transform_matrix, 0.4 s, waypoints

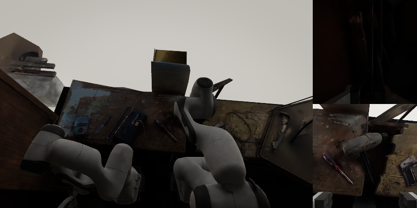R 326 -206 312, 0 -1 -100, -2 -100 1, 78. L -21 524 -122, -21 2 -98, 94 -26 -21, 16. Camera -110 12 1247, 45 -1 -89, -1 -100 0
right matrix: 1.000 -0.016 -0.001 0.326 -0.016 -1.000 -0.005 -0.206 -0.001 0.005 -1.000 0.312; gripper: 0.078
left matrix: 0.258 0.942 -0.214 -0.021 0.965 -0.261 0.016 0.524 -0.040 -0.210 -0.977 -0.122; gripper: 0.016

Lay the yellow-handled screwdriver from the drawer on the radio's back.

left matrix: 0.267 0.941 -0.207 -0.019 0.963 -0.269 0.020 0.527 -0.037 -0.205 -0.978 -0.135; gripper: 0.017
